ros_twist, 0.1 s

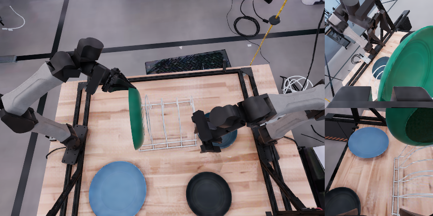R -71 -134 258, -16 72 -67, 98 21 -1, 74. L 109 106 365, -36 -83 -43, -62 55 -55, 4. Camera -298 -56 1028, 43 7 -90, 0 -100 -8

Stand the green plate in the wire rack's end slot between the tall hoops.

right_twist: {linear: {x: 0.000, y: 0.000, z: 0.000}, angular: {x: 0.00, y: 0.00, z: 0.00}}
right_gripper: {position: 0.074}
left_twist: {linear: {x: 0.078, y: 0.008, z: -0.115}, angular: {x: 0.04, y: -0.08, z: -0.01}}
left_gripper: {position: 0.000}
